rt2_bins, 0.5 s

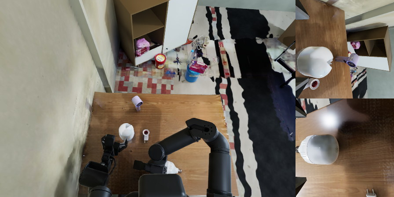R 190 -46 133, 9 -24 -97, 98 -17 14, 107. L 359 224 202, 81 -12 -57, -16 -99 -2, 107. Camera 74 48 1305, 44 0 -90, 2 -100 1

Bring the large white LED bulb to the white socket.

0 138 116 80 128 128 128 0 128 128 128 128 128 128 0
